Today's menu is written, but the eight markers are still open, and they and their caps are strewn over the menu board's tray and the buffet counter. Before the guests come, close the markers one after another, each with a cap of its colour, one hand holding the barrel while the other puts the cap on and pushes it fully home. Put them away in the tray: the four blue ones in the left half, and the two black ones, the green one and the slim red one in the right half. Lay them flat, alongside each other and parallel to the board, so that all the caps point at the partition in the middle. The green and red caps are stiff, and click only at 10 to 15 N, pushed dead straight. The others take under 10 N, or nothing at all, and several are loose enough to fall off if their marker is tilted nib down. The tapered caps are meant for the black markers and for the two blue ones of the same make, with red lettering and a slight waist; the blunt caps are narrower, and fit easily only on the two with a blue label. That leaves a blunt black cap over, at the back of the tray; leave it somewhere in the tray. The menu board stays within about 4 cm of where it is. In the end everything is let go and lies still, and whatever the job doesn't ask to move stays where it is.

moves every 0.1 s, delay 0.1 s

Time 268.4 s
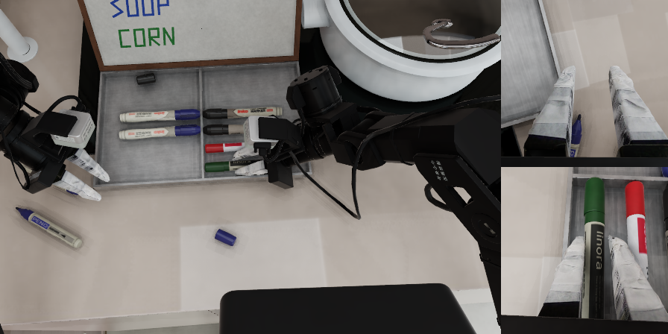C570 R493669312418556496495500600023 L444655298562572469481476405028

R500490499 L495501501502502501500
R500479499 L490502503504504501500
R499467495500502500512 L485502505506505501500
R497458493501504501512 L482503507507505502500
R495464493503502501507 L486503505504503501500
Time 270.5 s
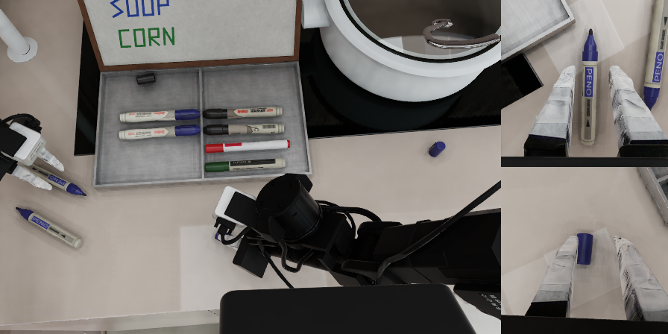C570 R490661285433568530541501591034 L423660304549584476458499409028

R497501492 L497504502
R497502493500501500500 L497503501501501500500
R498501497 L499502501
R498499498
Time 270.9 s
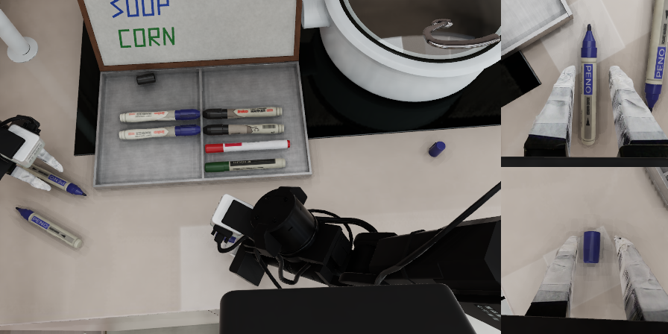C570 R489662283434569531543500590034 L423661304549584476457499410028

R499498499
R498498499
R498498499
R498498500
R499498500
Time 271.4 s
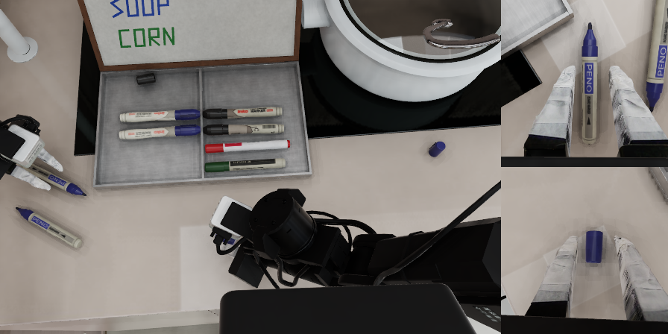C570 R489662282434569531543500590034 L422661304548584476457500410028

R499498500
hold
R500507500 L500509501
R500516500 L500518501
R502523499 L500521499
